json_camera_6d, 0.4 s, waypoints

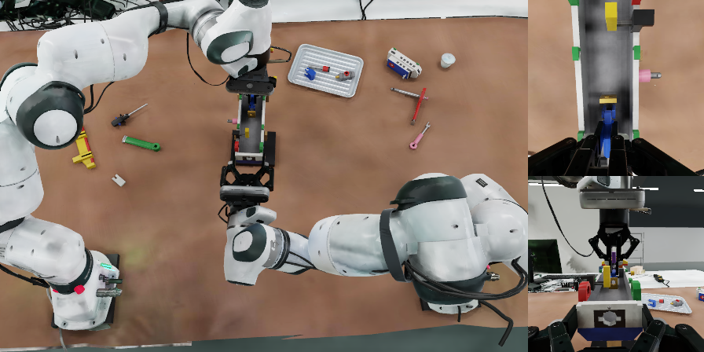R -41 -57 1119, 4 -91 42, 100 4 -2, 77. L -34 -225 1177, -3 45 89, -100 -5 0, 13. Camera 1221, 0 -43 -90
{"right": {"position": [-0.041, -0.057, 1.119], "rotation": [0.001, -0.424, -0.906, 0.999, 0.036, -0.016], "gripper": 0.077}, "left": {"position": [-0.034, -0.225, 1.177], "rotation": [-0.047, 0.891, -0.451, -0.998, -0.055, -0.004], "gripper": 0.013}}

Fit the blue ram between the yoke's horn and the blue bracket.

{"right": {"position": [-0.041, -0.057, 1.120], "rotation": [0.001, -0.424, -0.906, 0.999, 0.034, -0.015], "gripper": 0.037}, "left": {"position": [-0.034, -0.240, 1.187], "rotation": [-0.030, 0.893, -0.449, -1.000, -0.031, 0.006], "gripper": 0.000}}
